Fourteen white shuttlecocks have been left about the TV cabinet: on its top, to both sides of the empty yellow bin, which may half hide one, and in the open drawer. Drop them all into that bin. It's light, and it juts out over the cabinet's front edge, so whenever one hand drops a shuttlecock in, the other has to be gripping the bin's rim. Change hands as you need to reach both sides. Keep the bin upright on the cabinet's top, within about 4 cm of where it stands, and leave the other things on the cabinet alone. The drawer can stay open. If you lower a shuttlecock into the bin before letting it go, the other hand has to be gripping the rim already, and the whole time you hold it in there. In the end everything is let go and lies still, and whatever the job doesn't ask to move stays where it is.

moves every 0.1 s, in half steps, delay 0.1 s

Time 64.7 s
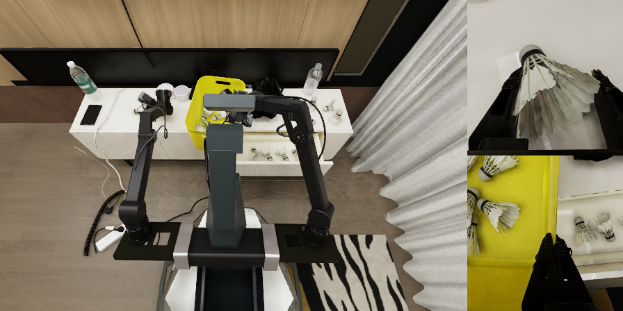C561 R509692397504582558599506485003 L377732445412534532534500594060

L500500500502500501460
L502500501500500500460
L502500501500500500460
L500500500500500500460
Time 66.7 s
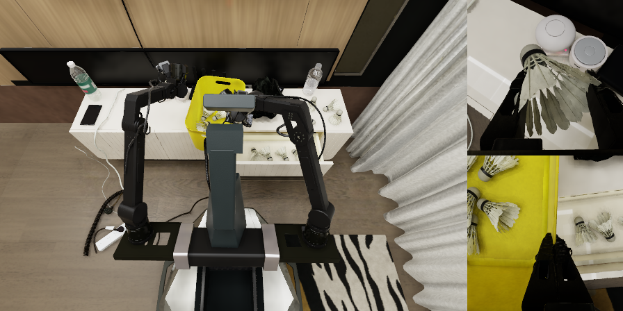C561 R509692397504582558599506485003 L428685440455555571586506550049

L572476480498534493490
L573476483498532493490
L574478487500530494490
L573480491502526494490
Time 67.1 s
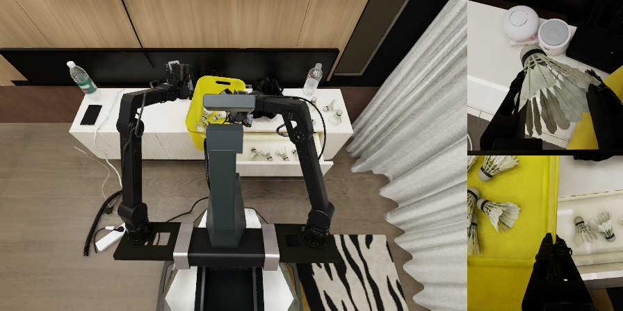C561 R509692397504582558599506485003 L442682437475558577596504528049

L565478495501520496490
L561478495501516496490
L560472497503512497490
L560476497501510498490
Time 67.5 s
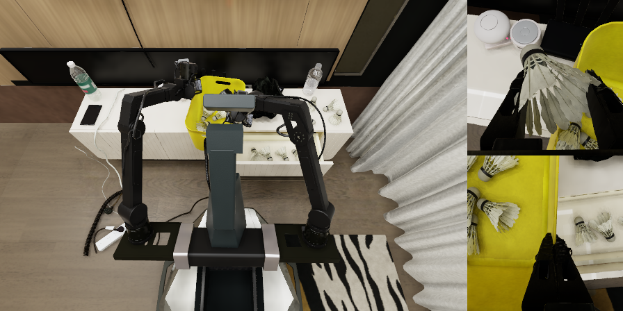C561 R509692397504582558599506485003 L456677436488558581599501514049

L540486499501506498490
L548472495503504499490
L565456490502504501490
L563460490503506497490
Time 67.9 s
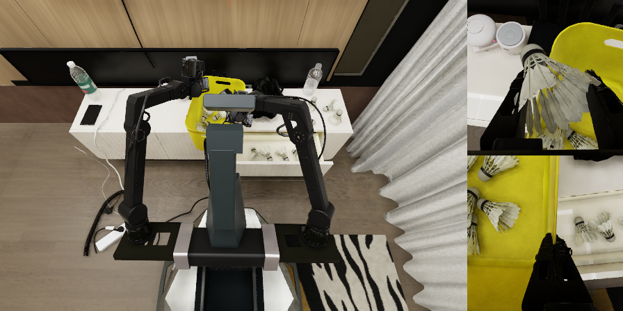C561 R509692397504582558599506485003 L464674435490558581599502512049

L536474493
L507490498
L502496501
hold
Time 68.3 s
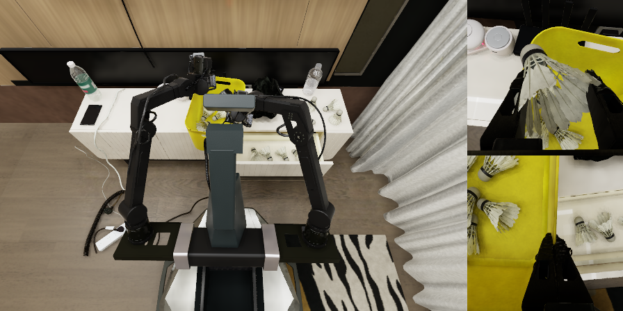C561 R509692397504582558599506485003 L470669434492557582600500509049

hold
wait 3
L495498490497500501526
L488498479497500501526
L474500457493506502521
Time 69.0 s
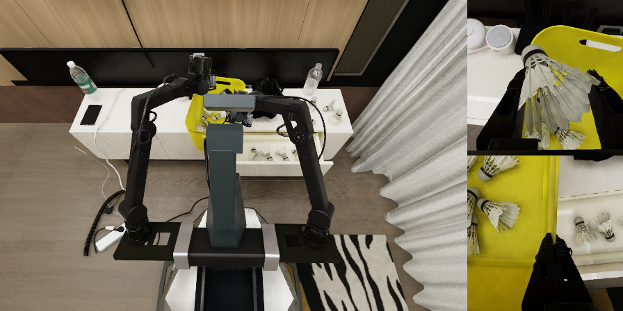C561 R509692397504582558599506485003 L470670432492558581600502509070

L460498444489510501500
L453496440487510502500
L455506440482512502500
L457520441476518502500
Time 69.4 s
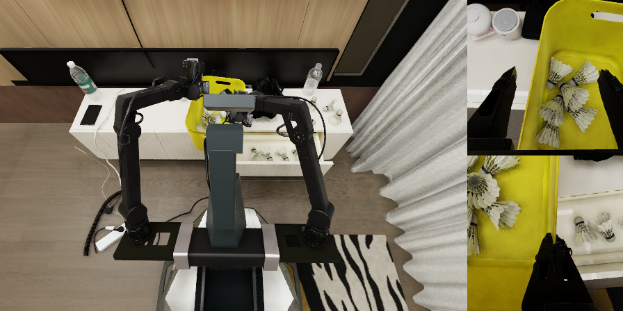C561 R509692397504582558599506485003 L464670422496564577600503502073

L457528445475518500500
L458528450475516498500
L466530457479514495500
L472532463481510494500
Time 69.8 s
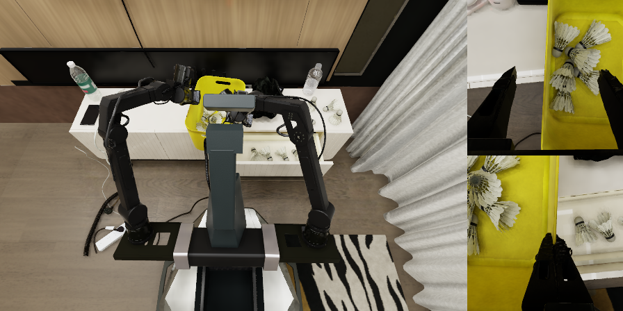C561 R509692397504582558599506485003 L457676412506576565599501489073

L477532469485506493500
L481532475489504494500
L488536485495502496500
L496536494
